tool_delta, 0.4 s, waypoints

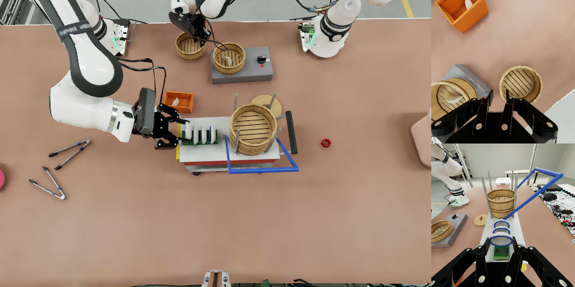R -106 679 295, 82 57 4, 4 1 -100, 60. L -91 830 797, 0 100 0, -73 0 68, 36. Camera 933, -2 94 35, 100 2 0

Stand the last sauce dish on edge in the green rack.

R490496503499498499460 L499499522500500500501
